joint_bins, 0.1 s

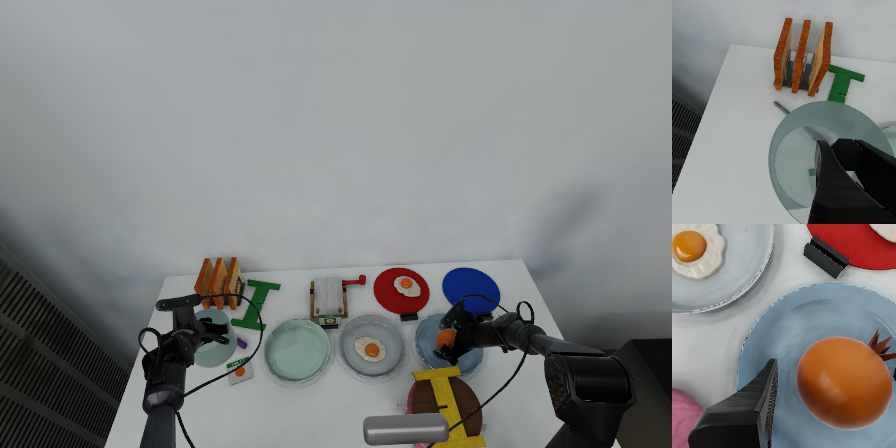R joints -6 100 -45 55 29 -97, 345 -245 45, 36 35 -86, 70 -72 0, 97. L joints 17 70 -46 -17 26 20, 335 369 207, 69 10 -72, 13 -99 -1, 22. Camera -101 59 959, 70 -2 -71, -5 -100 -2

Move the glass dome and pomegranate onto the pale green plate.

128 128 128 128 128 128 251 128 128 128 128 128 128 0
